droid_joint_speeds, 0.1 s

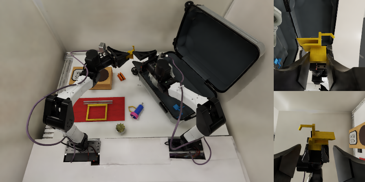R joints 31 88 62 27 -1 91, 406 -8 340, 84 54 2, 1 1 -100, 71. L joints -17 93 69 24 35 -91, 411 41 345, 60 -80 0, 2 1 100, 32. Camera -180 5 950, 52 -2 -86, -2 -100 2

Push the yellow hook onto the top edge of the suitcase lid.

[0.02, -0.11, -0.11, -0.01, 0.07, -0.02, 0.17, 0.00, 0.00, 0.00, 0.00, 0.00, 0.00, 1.00]
